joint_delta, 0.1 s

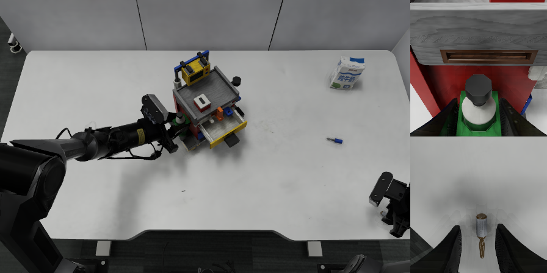R joints -40 90 -33 2 36 -101, 161 -444 26, 0 0 -100, 84 -54 0, 29. L joints -14 108 -44 59 -41 -24, 379 87 96, 50 -71 -49, -82 -58 -1, 32. Camera -14 16 840, 43 1 -90, 2 -100 0

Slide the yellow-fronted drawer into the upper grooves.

R503517509507470496499 L500500500500500500468
